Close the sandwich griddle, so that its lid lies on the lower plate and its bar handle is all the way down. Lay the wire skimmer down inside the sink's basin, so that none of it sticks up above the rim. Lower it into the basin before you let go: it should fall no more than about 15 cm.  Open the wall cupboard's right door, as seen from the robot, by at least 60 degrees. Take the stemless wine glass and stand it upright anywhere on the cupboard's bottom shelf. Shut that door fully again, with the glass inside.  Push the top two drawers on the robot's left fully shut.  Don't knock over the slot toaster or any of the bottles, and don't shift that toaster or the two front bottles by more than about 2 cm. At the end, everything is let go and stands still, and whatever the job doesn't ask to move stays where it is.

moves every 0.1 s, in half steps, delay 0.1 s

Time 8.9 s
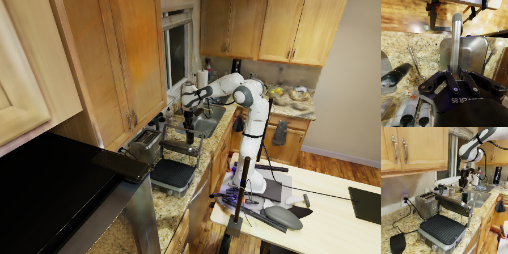C533 R489725576497598481463481409022e579618520

R433480341522504502490
R435496345522502500490
R437514351522502498490
R440526359522502498490
R442542365522502496490
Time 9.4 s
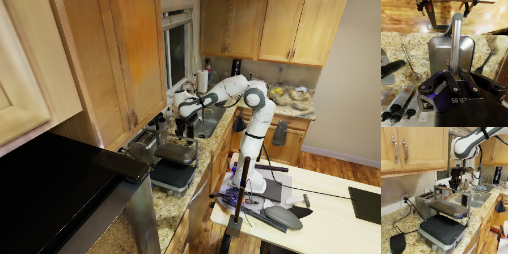C533 R478722548501600497463497407021e584617514

R444552369520502496490
R444568373520502494490
R446578375520502492490
R448592383520502492490
R450602389518502490490
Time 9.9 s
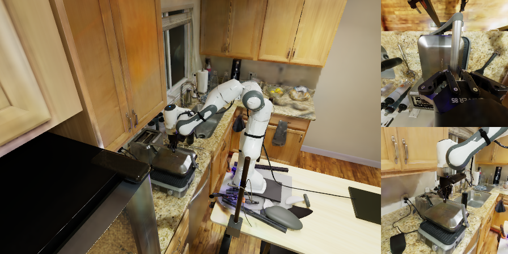C533 R469733525503599513463513408021e575618511

R456608401518504488490
R460612411516504488490
R465604429514504490490
R471598441510504490490
R475586456508504492490
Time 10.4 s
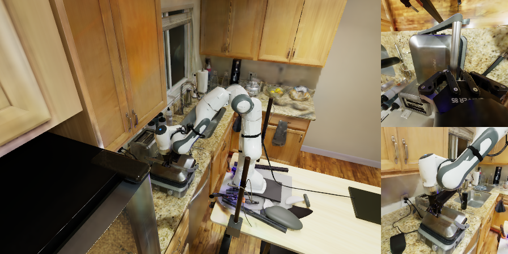C533 R463750510508596525464526410021e558622508

R479576466508502494490
R482564476506502494490
R486554482506502496490
R488546486504502496490
R488542488504502496490
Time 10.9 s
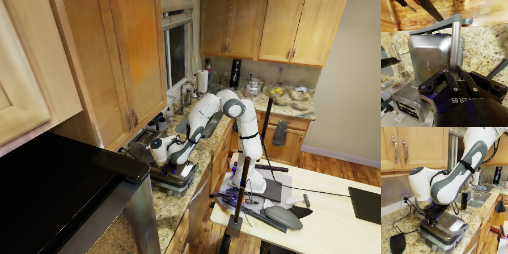C533 R461759505511595530465532412021e548627506

R488540490
R488538490
R488538490
R488538490
R488538490
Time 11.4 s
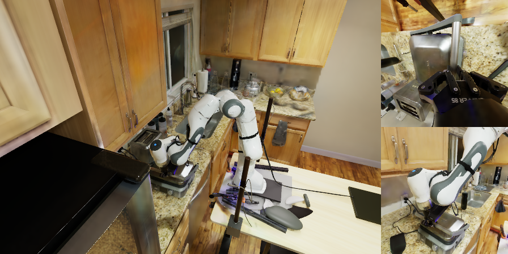C533 R461759505512594531465533413021e548627506

R488538490
R488538490
R488538490
R494520494
R500500500500500500490
R500500500500500500529
R500500500500500500529
R500500500500500500529
R504502498500500498520
R508506498500500498511
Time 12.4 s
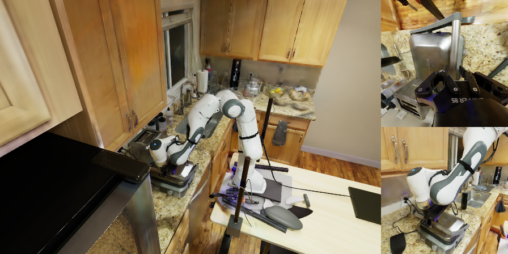C533 R460758505511594532465533413048e548627506

R508506498
R508506498
R508506498
R508506498
R506506498
R504504498
